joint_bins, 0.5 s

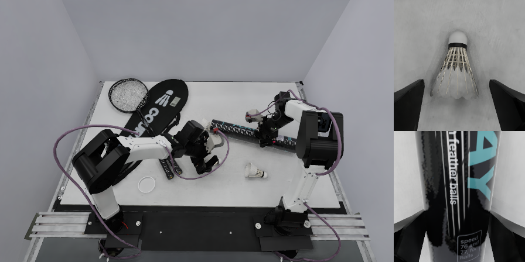R joints -7 112 75 -48 -26 -77, 367 -295 29, 11 42 -90, 97 -25 1, 68. L joints -48 102 57 -3 20 16, 249 -36 48, 18 -68 -71, -96 -29 4, 85. Camera -163 -7 854, 57 1 -82, 1 -100 -1

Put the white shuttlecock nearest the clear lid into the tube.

128 128 128 128 128 128 118 128 130 127 131 128 129 135
